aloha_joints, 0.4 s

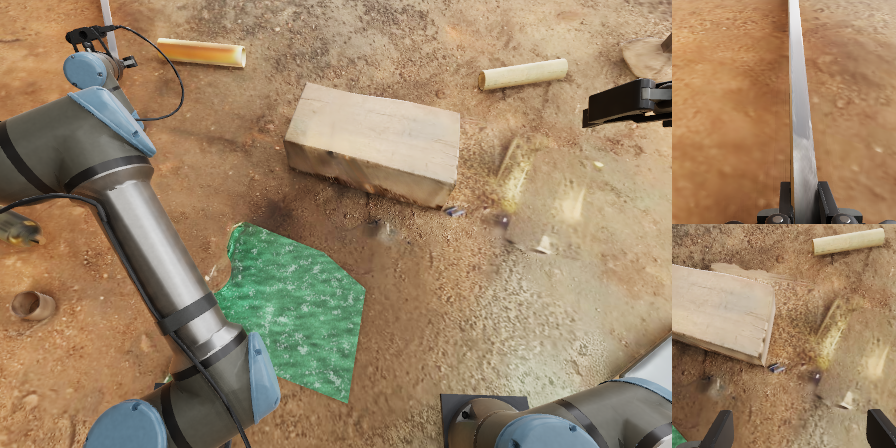R joints -72 -55 -110 -79 83 14, 378 -329 500, 48 1 -88, 3 -100 0, 88. L joints -57 -155 -63 1 83 6, 902 658 100, 75 32 -58, 39 -92 0, 19. Camera 82 -8 834, 42 3 -91, 3 -100 -2
[-0.999, -2.703, -1.105, 0.014, 1.453, 0.099, 0.21, -1.257, -0.952, -1.921, -1.371, 1.449, 0.249, 1.00]

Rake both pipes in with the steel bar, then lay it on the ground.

[-0.999, -2.706, -1.101, -0.013, 1.455, 0.102, 0.00, -1.257, -0.952, -1.921, -1.371, 1.449, 0.249, 1.00]
